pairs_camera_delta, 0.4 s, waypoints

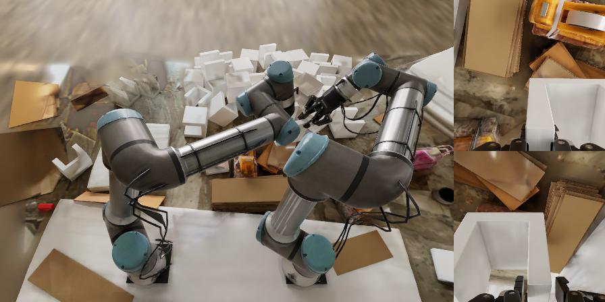R 312 -117 991, -60 57 55, 25 80 -55, 36. L 240 -91 997, 26 48 84, -27 -80 54, 20. Camera 1129, 2 -57 -82

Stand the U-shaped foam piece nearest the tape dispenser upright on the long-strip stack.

R: position x=+11 y=-9 z=-8 rotation rx=-0.2 ry=+0.0 rz=+0.0 | L: position x=+0 y=+0 z=+0 rotation rx=+0.0 ry=+0.0 rz=+0.0 grip=-20
